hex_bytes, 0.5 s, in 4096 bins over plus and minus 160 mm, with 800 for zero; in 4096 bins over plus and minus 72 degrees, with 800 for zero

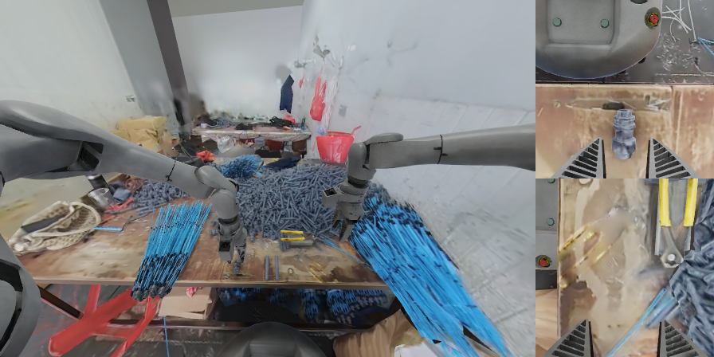R 288 501 411, 1 100 0, -2 0 100, 61. L -125 612 358, 0 100 -1, -100 0 0, 40. Base. Camera 662, 0 52 85, 100 -1 0

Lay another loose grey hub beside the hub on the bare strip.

8008008008008008007BA2B088174880B7E968692A800800800
